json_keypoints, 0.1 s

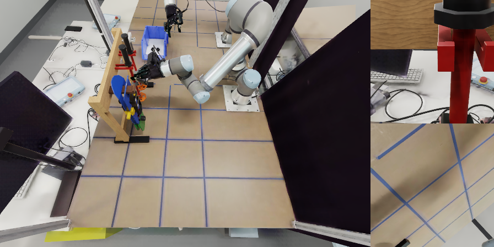R 516 74 306, -18 79 -59, -79 25 56, 87. L 717 502 329, 95 4 -31, 4 -100 -1, 13. Camera 453 1085 914, -2 -47 -88, -100 -1 3
{"right": {"points": [536.6, -20.8, 377.0, 557.7, 60.3, 275.8, 473.4, 87.0, 336.3]}, "left": {"points": [602.4, 497.3, 365.5, 717.3, 486.2, 328.7, 715.8, 518.8, 328.9]}}

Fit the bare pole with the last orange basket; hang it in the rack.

{"right": {"points": [536.7, -20.8, 377.2, 558.1, 60.3, 275.9, 473.4, 87.1, 336.6]}, "left": {"points": [605.2, 496.2, 362.5, 719.8, 491.5, 325.7, 718.9, 511.5, 325.9]}}
